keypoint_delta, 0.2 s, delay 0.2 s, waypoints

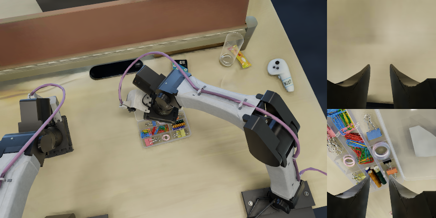R 15 810 303, -18 98 6, 12 -4 99, 29. L -294 759 194, -10 92 38, 97 0 26, 30. Camera 868, 0 92 38, 100 0 0

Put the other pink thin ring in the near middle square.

R557486505504502521537502500 L499500501501500499501500499
